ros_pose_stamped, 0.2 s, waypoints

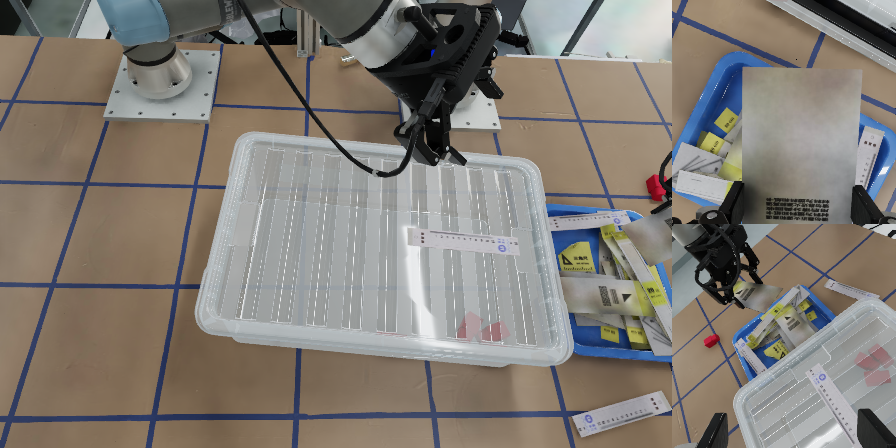R 512 212 436, 5 73 -68, 76 -47 -45, 87. L 543 600 241, -2 -11 -99, -93 -36 6, 73. Camera 870 7 830, -49 6 -87, 2 100 6
right_pose: {position: {x: 0.5123, y: 0.2121, z: 0.4360}, orientation: {x: -0.837, y: -0.376, z: -0.186, w: 0.352}}
right_gripper: {position: 0.0874}
left_pose: {position: {x: 0.5427, y: 0.6005, z: 0.2413}, orientation: {x: 0.825, y: -0.563, z: 0.025, w: 0.052}}
left_gripper: {position: 0.0734}

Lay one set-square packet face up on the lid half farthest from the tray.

right_pose: {position: {x: 0.5009, y: 0.2387, z: 0.4747}, orientation: {x: -0.891, y: -0.147, z: -0.087, w: 0.420}}
right_gripper: {position: 0.0878}
left_pose: {position: {x: 0.5264, y: 0.5442, z: 0.3540}, orientation: {x: 0.926, y: -0.343, z: 0.042, w: 0.151}}
left_gripper: {position: 0.0623}
